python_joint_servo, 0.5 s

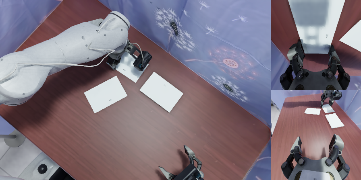R joints -22 -19 -19 -89 -53 -30 -37, 341 -202 105, 24 91 -34, 97 -26 -1, 100. L joints 13 -90 21 -15 43 -57 -24, 537 157 8, 2 -6 -100, -100 -3 -2, 84. Camera 311 -64 956, 16 10 -98, 58 -81 1
right.servo_j([-0.386, -0.338, -0.334, -1.554, -0.929, -0.529, -0.646])
right.gripper.move(0.100)
left.servo_j([0.233, -1.575, 0.373, -0.270, 0.743, -0.996, -0.411])
left.gripper.move(0.084)

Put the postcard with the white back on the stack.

left.servo_j([0.151, -1.414, 0.321, -0.638, 0.637, -0.849, -0.625])
left.gripper.move(0.073)
